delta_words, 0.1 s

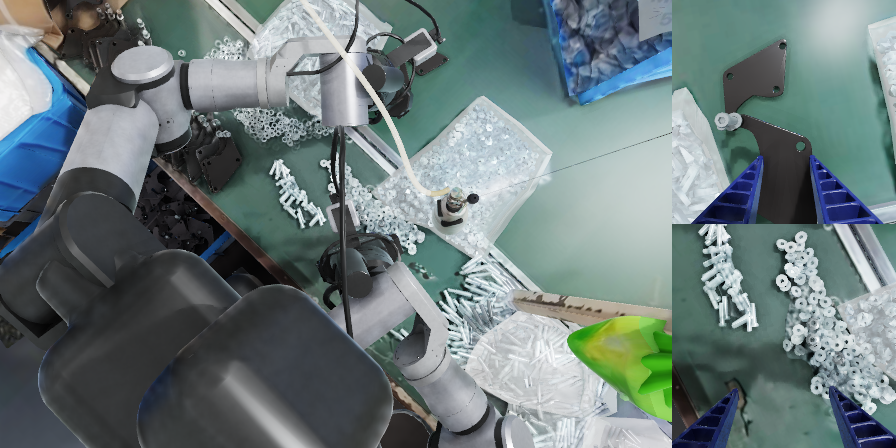R 17 1067 49, -14 91 39, 94 0 34, 70. L 98 1100 329, 38 88 27, 56 1 -83, 38. Camera 1171, -1 100 7, 100 1 0

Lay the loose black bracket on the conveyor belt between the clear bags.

R right 0 tipaway 0 open 1 L right 6 up 3 away 4 tipaway 0 close 38
